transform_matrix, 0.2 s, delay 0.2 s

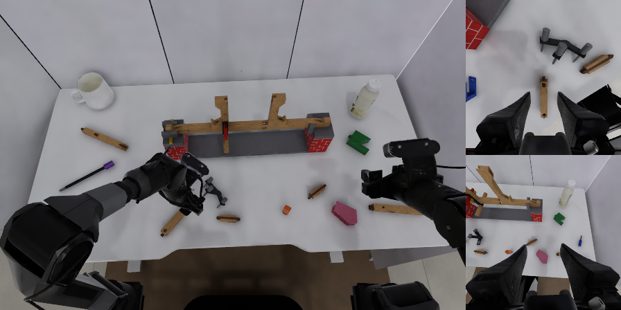R 238 -273 257, 62 9 -78, 14 -99 0, 60. L 232 173 62, -1 1 -100, -62 -79 -1, 48. Camera -5 23 834, 44 2 -90, 1 -100 -2
right matrix: 0.771 0.139 0.622 0.238 0.107 -0.990 0.088 -0.273 0.628 -0.001 -0.778 0.257; gripper: 0.060
left matrix: 0.788 -0.615 -0.005 0.232 -0.615 -0.788 0.010 0.173 -0.011 -0.005 -1.000 0.062; gripper: 0.048

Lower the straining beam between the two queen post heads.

left matrix: 0.794 -0.609 0.005 0.234 -0.609 -0.794 0.001 0.172 0.003 -0.004 -1.000 0.039; gripper: 0.034
